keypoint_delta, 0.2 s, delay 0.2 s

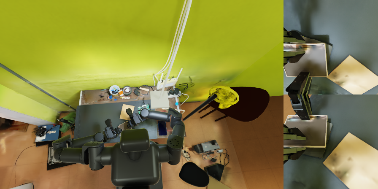R -109 1299 227, -32 93 -17, 81 36 45, 19. L -197 1303 177, 32 93 17, 82 -36 45, 19. Camera 1352, 1 92 40, 100 -1 0

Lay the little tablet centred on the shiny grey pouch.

R499509499503501500495499496 L503507502498500499506497503
